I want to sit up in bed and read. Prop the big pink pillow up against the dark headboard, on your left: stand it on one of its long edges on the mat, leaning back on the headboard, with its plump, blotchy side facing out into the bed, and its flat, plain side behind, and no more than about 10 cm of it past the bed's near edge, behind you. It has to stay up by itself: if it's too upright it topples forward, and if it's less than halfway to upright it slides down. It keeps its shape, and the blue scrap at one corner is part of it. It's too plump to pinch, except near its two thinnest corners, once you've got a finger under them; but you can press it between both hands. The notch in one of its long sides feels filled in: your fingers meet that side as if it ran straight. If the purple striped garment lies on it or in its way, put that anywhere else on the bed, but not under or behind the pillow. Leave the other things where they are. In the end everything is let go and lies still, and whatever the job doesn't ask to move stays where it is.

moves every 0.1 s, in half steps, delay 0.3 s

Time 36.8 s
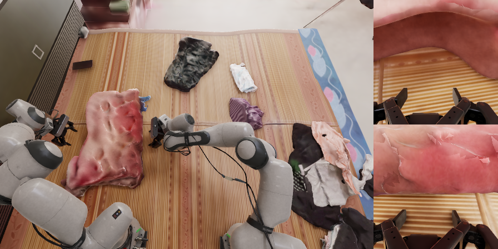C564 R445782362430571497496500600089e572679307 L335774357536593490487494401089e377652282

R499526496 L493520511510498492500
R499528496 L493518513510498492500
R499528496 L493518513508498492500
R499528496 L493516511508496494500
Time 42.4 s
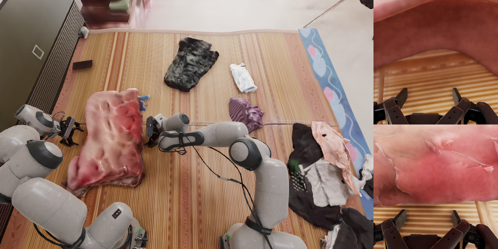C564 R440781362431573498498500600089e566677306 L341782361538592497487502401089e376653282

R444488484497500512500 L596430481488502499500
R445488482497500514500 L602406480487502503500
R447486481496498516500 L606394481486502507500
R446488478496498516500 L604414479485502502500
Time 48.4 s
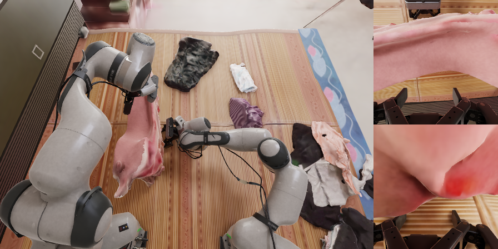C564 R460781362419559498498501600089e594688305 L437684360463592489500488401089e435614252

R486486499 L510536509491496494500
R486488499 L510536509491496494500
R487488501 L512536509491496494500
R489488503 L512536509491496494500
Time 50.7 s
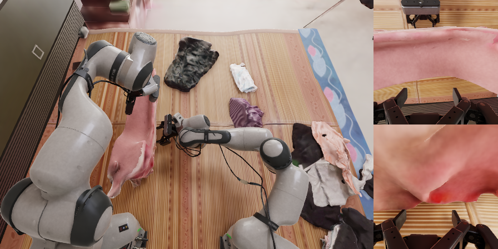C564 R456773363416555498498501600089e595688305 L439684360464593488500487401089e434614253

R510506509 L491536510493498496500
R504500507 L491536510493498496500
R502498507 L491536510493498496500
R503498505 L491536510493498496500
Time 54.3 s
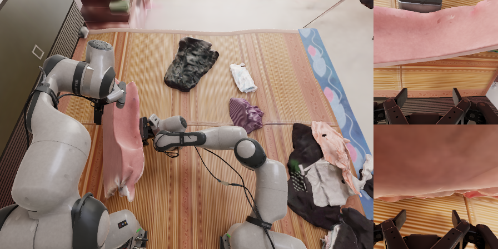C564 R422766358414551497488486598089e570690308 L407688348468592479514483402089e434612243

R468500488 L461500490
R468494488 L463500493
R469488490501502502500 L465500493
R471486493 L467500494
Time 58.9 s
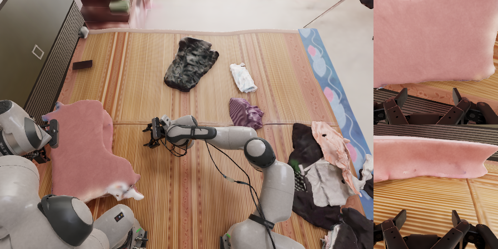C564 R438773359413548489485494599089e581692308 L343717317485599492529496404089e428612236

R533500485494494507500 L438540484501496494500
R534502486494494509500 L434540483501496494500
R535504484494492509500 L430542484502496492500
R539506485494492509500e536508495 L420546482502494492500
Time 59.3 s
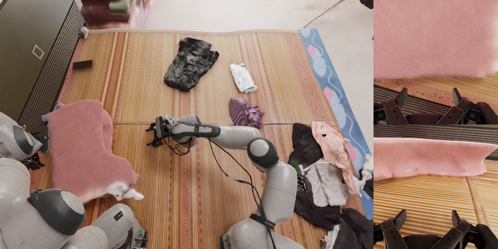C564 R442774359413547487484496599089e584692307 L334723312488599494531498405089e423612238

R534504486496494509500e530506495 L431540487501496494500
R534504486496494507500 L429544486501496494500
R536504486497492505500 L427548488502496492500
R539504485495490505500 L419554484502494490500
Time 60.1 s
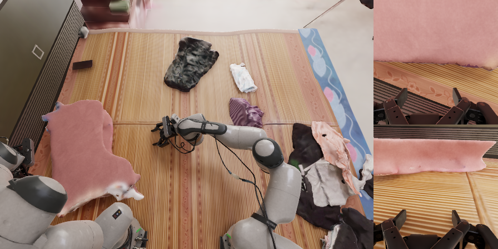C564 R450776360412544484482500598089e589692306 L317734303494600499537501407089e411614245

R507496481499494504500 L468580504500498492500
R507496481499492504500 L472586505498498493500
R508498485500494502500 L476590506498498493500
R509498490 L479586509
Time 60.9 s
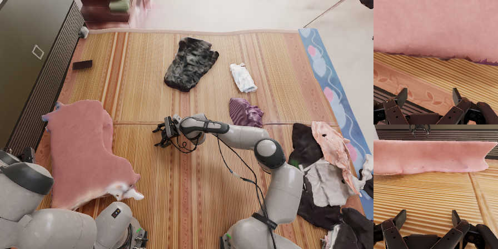C564 R453776359411542481480501598089e591692306 L310755300499600500541501409089e398621254

L530538528
L543524533
R496502501 L553518534
R496504501 L562514542
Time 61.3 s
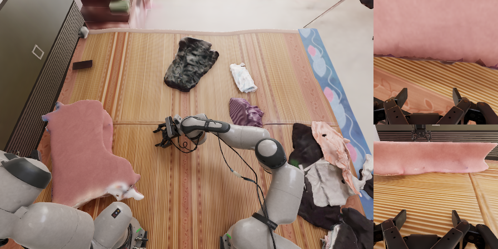C564 R453776358411541481480501598089e592691306 L310765301499600500541500409089e393624258

R496504501 L568508548
R497502503 L568502550500500498500
R499502504 L569500552499502498500
R499500506 L571502555499504498500
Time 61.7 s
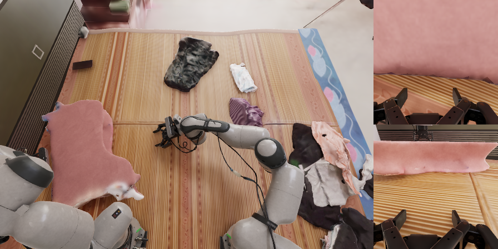C564 R453776358411542481479501598089e591690306 L316767305499600500539500408089e394624259

R500500506 L570502557499506498500
R499500506 L568504558497508497500
R499500504e494492500 L566504558497510497500
Re491492502 L562504557496510499500
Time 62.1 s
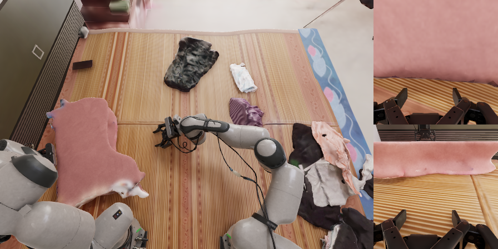C564 R453776358411542481479501598089e591690306 L323767313499600501537501407089e396623261

L562504559496512499500
L559504560496514499500
L557504562494516499500
L553504561494516499500
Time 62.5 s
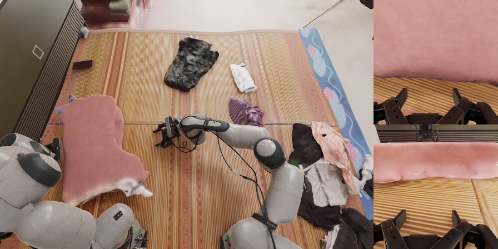C564 R453776358411542481480501598089e590689306 L329767319500600502533502406089e398623262

L545506559494516499500
L538506553494514499500
L532508545492512498500
L528510538492510498500
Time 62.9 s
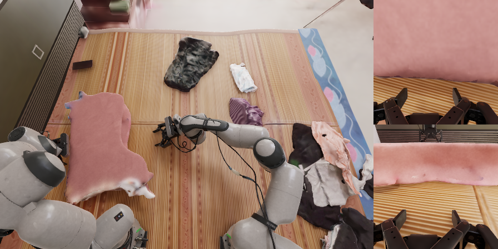C564 R453776358411542481479501598089e590689306 L335767327500600503526503403089e399623264

L525512533492510498500
L523514531492508498500
L523514531492508498500
L523514531492508498500
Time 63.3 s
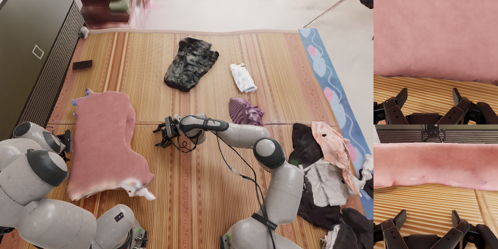C564 R453776358411542481480501598089e590689306 L338766333499600503521504402089e400623265

L523514531490508498500
L522514526490506498500
L520514519491506496500
L517516515491504496500
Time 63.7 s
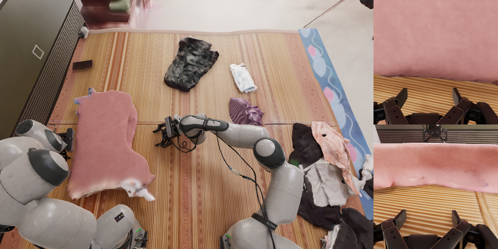C564 R453776358411542481479501598089e590689306 L339766335499600504518504402089e400624266

L518514511491502496500
L516514508491502496500
L516514508491502496500
L516514508493502496500
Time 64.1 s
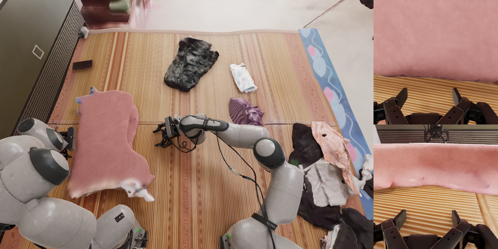C564 R453776358411542481479501598089e590689306 L339766337498600504516504401089e400624267

L513512505494502499500
L510510502
L504504499
hold
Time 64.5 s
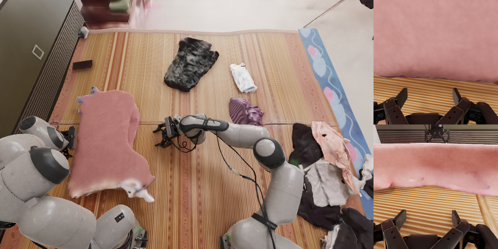C564 R453776358411542481479501598089e590689306 L341767338500600501515501401089e400625268

L499496498
L499496498
L499496498
L499496498
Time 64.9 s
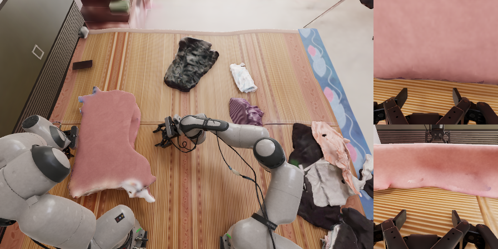C564 R453776358411542481479501598089e589689306 L342768338500600500515500401089e399626269

L499496498
L499496498
L499496498
L499496498
R481508493 L469504492
R463518484500498502500 L442512485
R455522483 L430516484
R438526483 L421522486
R426528490501500504500 L422526489
R415524495 L443524496
R407520501 L461518500
R404516505501506502500e419530504 L476514504
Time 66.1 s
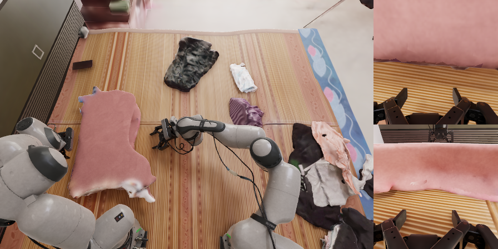C564 R448777354412542478476501597089e586690307 L335769335499600500517500401089e397627269

R403512507500508502500e417526502 L482510506
R402508504500506502500 L484508504
R401508500 L485508502
R421508501 L487508501
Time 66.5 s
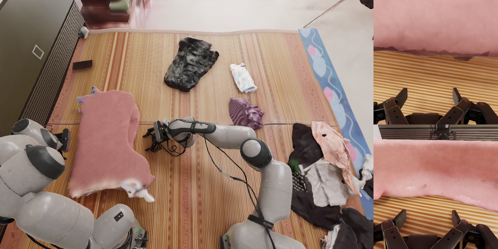C564 R436779352412542477475501597089e577692308 L331770335499600500517500401089e394628270

R435498502499508504500 L490506500
R443488504497510505500 L498504501
R456488503494508507500 L507504504
R452480500494508507500e470508497 L511502505
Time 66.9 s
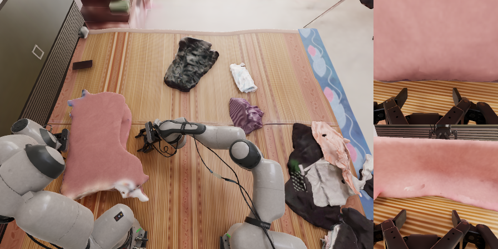C564 R425779350412543478475499597089e567693308 L328771335499600500515500401089e394629270

R447474499494508509500e468506496 L515502506
R443470498496508509500 L516502504
R445470499496506507500 L518502502
R443468498499506506500 L520502501
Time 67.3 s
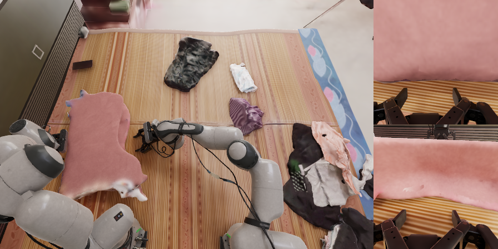C564 R423779351412542479477500597089e565693307 L326771335499600500515500401089e393630271

R443466498499506506500 L525502500
R441462498498506508500 L527502500
R439458495498506508500 L529502501
R435456496498508508500e462496495 L531502501
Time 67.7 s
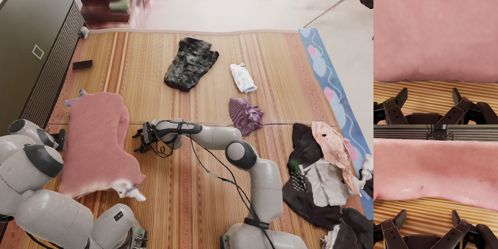C564 R421779351411541480478500597089e563693307 L325771335498600500516500401089e392630271

R437454497498506508500e462494495 L532502502
R441456496498506508500 L535502500
R445456497496504507500 L539504501499502496500
R447456497496504507500 L541504502499504496500
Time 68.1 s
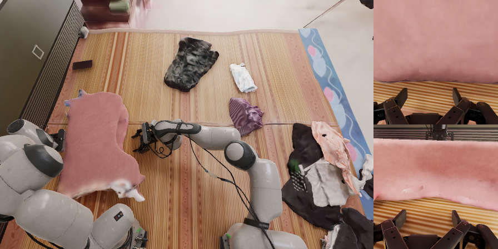C564 R420779350411541481479500598089e562693307 L324771335498600500517501401089e392630271

R447454497496504507500 L543504502499504496500
R447454497496504507500 L543502502499504496500
R447454497498504508500 L543502502499504496500
R447454497498504508500 L543502502499504496500
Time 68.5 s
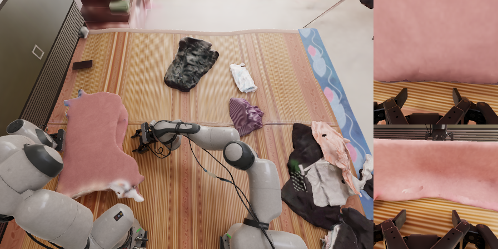C564 R419779350411541481479500598089e561693307 L323771335498600500517501401089e392631271

R447454497498504508500 L543502502499504496500
R447454497496504507500 L543502502499504496500
R447454497496504507500 L543502502499504496500
R447454497496504507500 L543502502499504496500
R449454498496504507500 L543502502499504496500
R449454498496504507500 L543502502499504496500
R500500500500500500500 L500500500500500500500
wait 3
R498496500
R496496499
R509498506 L518498502
R523500514497498503500 L534496502499498498500
R534502519 L550496504499496496500
R545504526495498503500 L565496504499494496500
R536506521 L536482495499494496500
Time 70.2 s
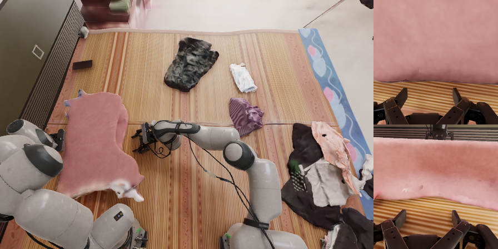C564 R420779351411541481479499598089e562693307 L323771335498600500517501401089e392631271

R524512512 L506470485499494498500
R512516503 L496442483499494498500
R507518498 L496414484
R505518497 L499394489
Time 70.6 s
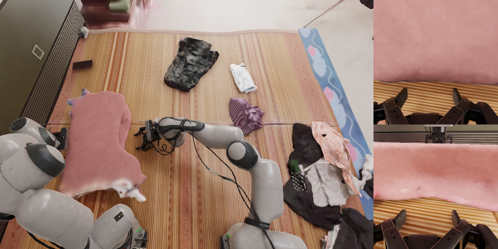C564 R424778354410538480478501598089e565693307 L327771337500600500516500401089e393630271

R505518497e490494500 L499406489
R505518497e490494500 L528430495501496502500
R504514499 L558456500
R501506502 L560478499501494502500
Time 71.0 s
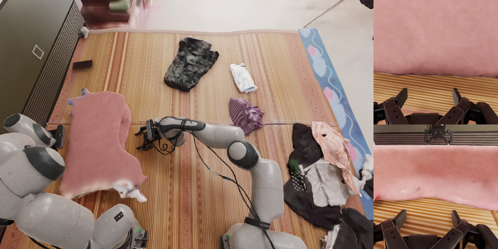C564 R425778354410538479478501598089e565693307 L328760337501600499517499401089e397626268

L555502495501494502500
R500496502 L539520491501492504500
L519538488503492505500
L506550491504492507500
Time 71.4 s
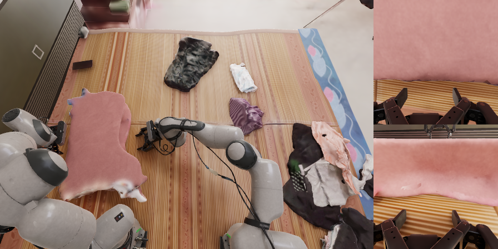C564 R426780354410539479478501597089e565693307 L335756339502600499515499401089e400624265

R496500499 L495554495504492507500
R492498498 L490554498504492507500
R475490494 L489554495502494507500
R461482492 L485558494502494507500
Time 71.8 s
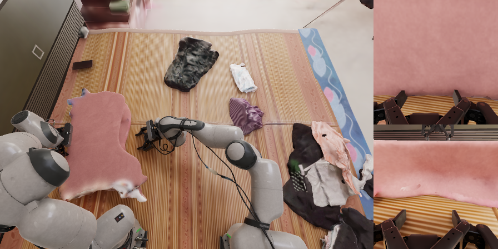C564 R426779354410539479478501597089e564692307 L340760338503600498516498401089e401623266

R443478490e452492492 L481560493503494505500
R429478488e443494490 L479564493503494505500
R414476481 L479564493501494504500
R405472474 L481566493501494504500
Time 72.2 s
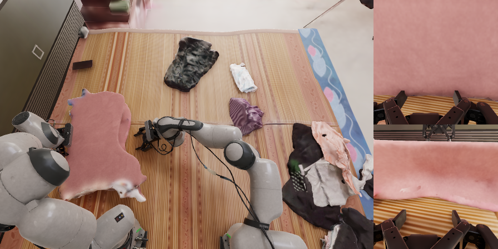C564 R423778354411540479478501597089e561691307 L339761338502600499516499401089e401624266

R414466466 L488558497
R430462468 L494546499
R458464485 L498512500
R478464497 L498480500
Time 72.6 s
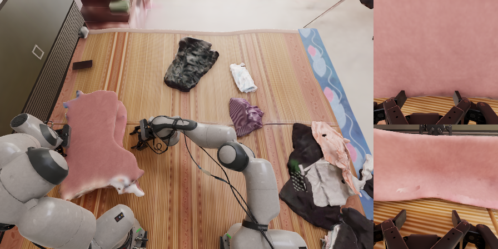C564 R415776354411540480478499597089e555690306 L336762337501600500518500402089e400624267

R486468497 L500476500
R487470495 L524460504
R489470495 L544444505
R489470495 L547442503
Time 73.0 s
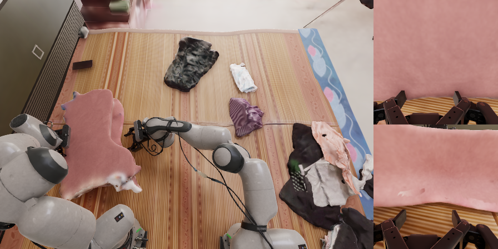C564 R410774351411541479477499597089e551690305 L336763337501600500518500402089e399625267

R489472495 L562446501
R491472496 L573454498501494502500
R491474496 L583460496500494502500
R491476496 L568466492500494502500
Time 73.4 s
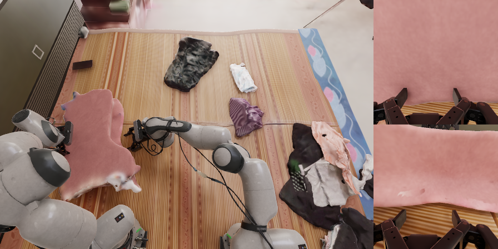C564 R410774351411541479477499597089e551690305 L342757340502600500516499401089e403622265

R493482494 L570466493501494504500
R499490496 L573464496501492504500
R503498497 L581462496501492504500
R506502500 L567466494501492504500
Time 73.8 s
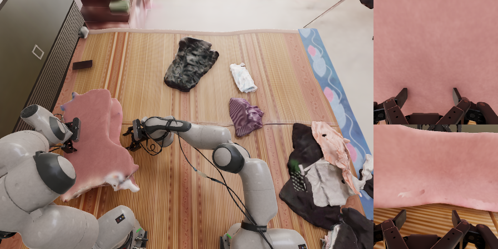C564 R408771351411540479478501597089e551689305 L353754342503600499515499401089e408620262

R506504501 L567466494501492504500
R505504503 L569464495501492502500
R503502503 L579464497503492503500
L565468498503492503500
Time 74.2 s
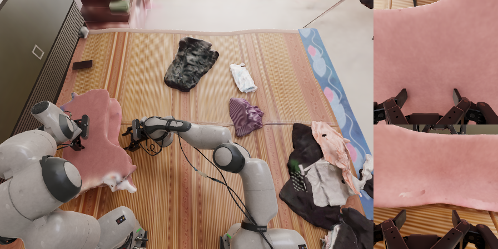C564 R408770350410539479478502597089e551689305 L365750345503600499516499401089e413617259

L567466496503492505500
L569466497501492504500
L574464500501492502500
L562468499501492502500
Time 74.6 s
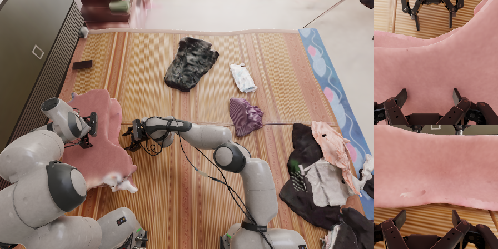C564 R409770350410539479478502598089e552689305 L377747347504600499515499401089e418615256

L554470497503492503500
L545474495503492505500
L539476493503492505500
L533478494503492503500
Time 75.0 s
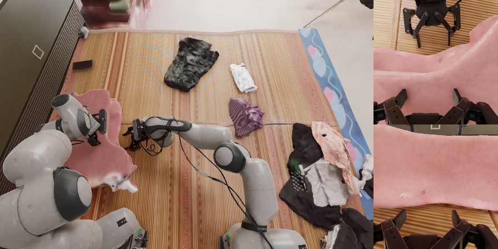C564 R409770351410539479478502598089e552689305 L388743349504600499515498401089e422614253

L526480494503492503500
L518482492501492502500
L514484493501492504500
L512486493501492504500
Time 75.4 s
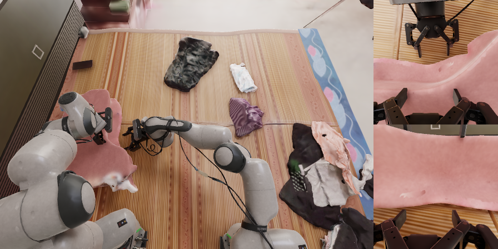C564 R409770351410539479478502598089e552689305 L395741350504600499515499401089e424614251

L512486495503492505500
L510484494503492505500
L506486493503492503500
L500486492503492503500
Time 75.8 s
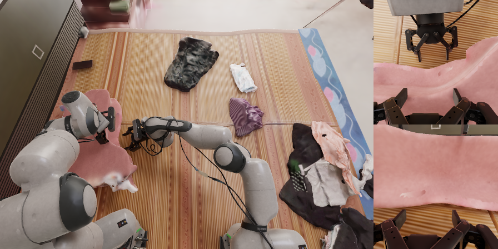C564 R409770351410539479478502598089e552689305 L399740350504600499515498401089e425613251

L496488491503492503500
L494490490503492505500
L492492490501492504500
L492492490501492504500
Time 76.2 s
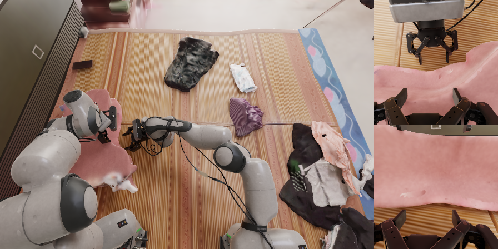C564 R409770351410539479478501597089e552689305 L401739350504600499515499401089e426613250

L494492490501494504500
L494494492
L493496494
L492500498
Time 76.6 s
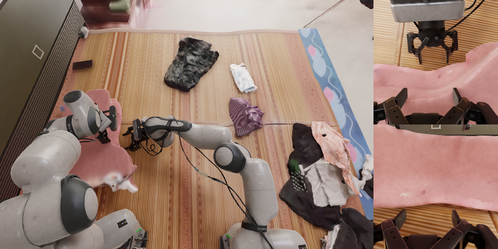C564 R409770351410539479478501597089e552689305 L401739350504600500518499402089e426613249

L494502500
L493502502
L495502503
L495502503
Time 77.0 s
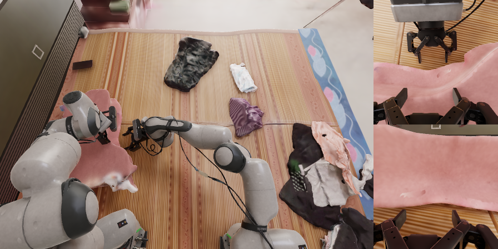C564 R409770351410539479478501597089e552689305 L401738349503600500519499402089e427613248

L497502503
L497502503
L499502504
L499502504
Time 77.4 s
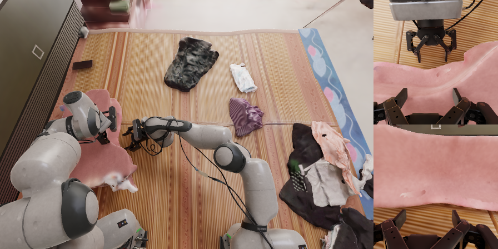C564 R409770351410539479478501597089e552689305 L400738349502600500519499402089e427613248

L501502504
L479496503
L457488500502498500500
L429494495
L411502492
L403512492500500500500
L426514498
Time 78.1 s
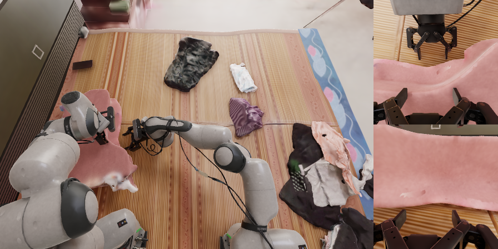C564 R409770351410539479478501598089e552689305 L397737348502600500520500402089e426613248

L427518502
L425522504
L413524503502502499500
L427520504
